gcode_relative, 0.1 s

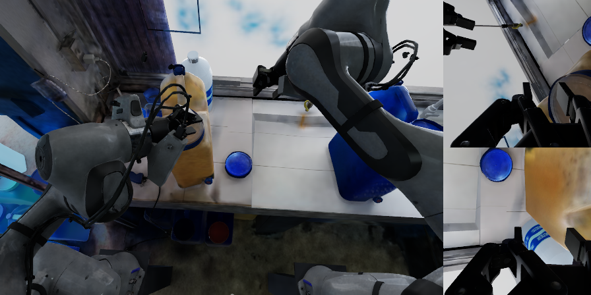R 497 -93 490, 11 32 -94, -9 95 31, 58. L 381 98 490, 58 -56 -59, -41 44 -80, 38. Camera 57 7 1034, 44 2 -90, 6 -100 1

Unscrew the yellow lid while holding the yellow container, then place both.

T1 G91 G1 X2.0 Y14.2 Z-1.0 A0.0 B0.0 C0.0 S58.2
T2 G91 G1 X1.4 Y10.1 Z0.4 A0.1 B0.1 C-2.5 S37.6
